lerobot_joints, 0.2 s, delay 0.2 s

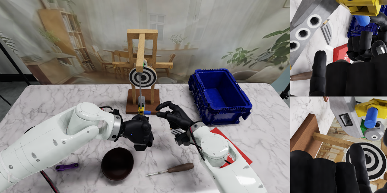R joints -94 -67 73 -97 4 3 8, 467 -71 202, 15 96 23, -87 2 50, 36, tips -22 -134 200, -8 -174 194, -30 -138 94, -13 -137 83, 2 -129 80. L joints 59 -51 -35 -104 134 -35 31, 412 0 162, 57 0 -82, -2 -100 -1, 53, tips -49 135 191, -35 191 188, -29 139 86, -18 136 76, 1 131 70. Camera 84 -15 708, 68 0 -73, 0 -100 0
{"right_j1.pos": -93.7, "right_j2.pos": -66.8, "right_j3.pos": 73.0, "right_j4.pos": -97.1, "right_j5.pos": 4.4, "right_j6.pos": 3.5, "right_j7.pos": 8.2, "right_grip.pos": 39, "right_thumb_x.pos": -22.1, "right_thumb_y.pos": -133.7, "right_thumb_z.pos": 199.7, "right_index_x.pos": -8.0, "right_index_y.pos": -173.5, "right_index_z.pos": 193.8, "right_middle_x.pos": -29.8, "right_middle_y.pos": -137.6, "right_middle_z.pos": 94.5, "right_ring_x.pos": -13.3, "right_ring_y.pos": -136.7, "right_ring_z.pos": 82.7, "right_little_x.pos": 1.8, "right_little_y.pos": -128.6, "right_little_z.pos": 80.1, "left_j1.pos": 58.7, "left_j2.pos": -50.9, "left_j3.pos": -35.2, "left_j4.pos": -103.7, "left_j5.pos": 134.3, "left_j6.pos": -35.4, "left_j7.pos": 31.5, "left_grip.pos": 56, "left_thumb_x.pos": -48.5, "left_thumb_y.pos": 134.7, "left_thumb_z.pos": 191.1, "left_index_x.pos": -34.9, "left_index_y.pos": 191.4, "left_index_z.pos": 187.8, "left_middle_x.pos": -29.0, "left_middle_y.pos": 139.2, "left_middle_z.pos": 85.7, "left_ring_x.pos": -18.0, "left_ring_y.pos": 136.2, "left_ring_z.pos": 75.8, "left_little_x.pos": 0.9, "left_little_y.pos": 130.6, "left_little_z.pos": 69.7}

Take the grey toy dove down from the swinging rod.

{"right_j1.pos": -93.7, "right_j2.pos": -66.8, "right_j3.pos": 73.0, "right_j4.pos": -97.1, "right_j5.pos": 4.4, "right_j6.pos": 3.5, "right_j7.pos": 8.2, "right_grip.pos": 39, "right_thumb_x.pos": -22.1, "right_thumb_y.pos": -133.7, "right_thumb_z.pos": 199.7, "right_index_x.pos": -8.0, "right_index_y.pos": -173.5, "right_index_z.pos": 193.8, "right_middle_x.pos": -29.8, "right_middle_y.pos": -137.6, "right_middle_z.pos": 94.5, "right_ring_x.pos": -13.3, "right_ring_y.pos": -136.7, "right_ring_z.pos": 82.7, "right_little_x.pos": 1.8, "right_little_y.pos": -128.6, "right_little_z.pos": 80.1, "left_j1.pos": 55.0, "left_j2.pos": -54.6, "left_j3.pos": -33.3, "left_j4.pos": -94.3, "left_j5.pos": 135.9, "left_j6.pos": -33.4, "left_j7.pos": 35.9, "left_grip.pos": 39, "left_thumb_x.pos": -41.9, "left_thumb_y.pos": 141.8, "left_thumb_z.pos": 189.2, "left_index_x.pos": -28.7, "left_index_y.pos": 183.4, "left_index_z.pos": 185.4, "left_middle_x.pos": -29.0, "left_middle_y.pos": 139.2, "left_middle_z.pos": 85.7, "left_ring_x.pos": -18.0, "left_ring_y.pos": 136.2, "left_ring_z.pos": 75.8, "left_little_x.pos": 0.9, "left_little_y.pos": 130.6, "left_little_z.pos": 69.7}
